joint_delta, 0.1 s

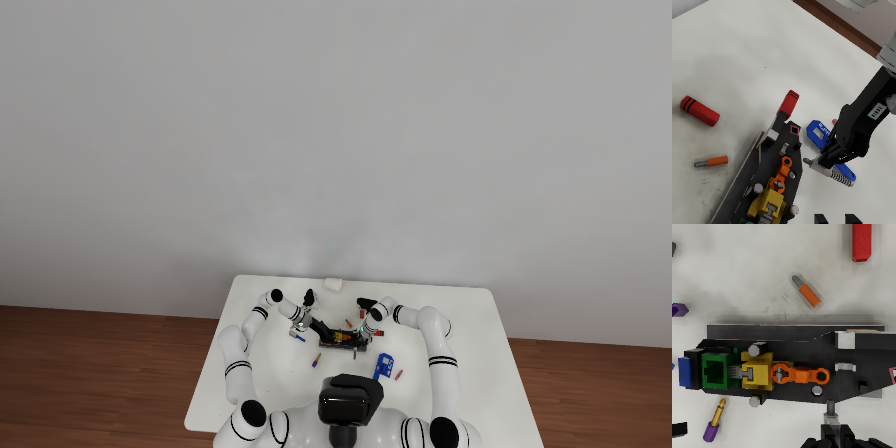R joints 85 87 -177 -64 125 45 46, 330 -49 110, -8 23 -97, -6 -97 -22, 7. L joints -53 -90 125 44 -116 -76 59, 343 62 163, -17 -63 -76, -87 -27 41, 20. Camera -51 22 1338, 66 3 -75, 4 -100 0

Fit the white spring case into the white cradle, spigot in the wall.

R561548500578468578549493 L502501502504502502498499
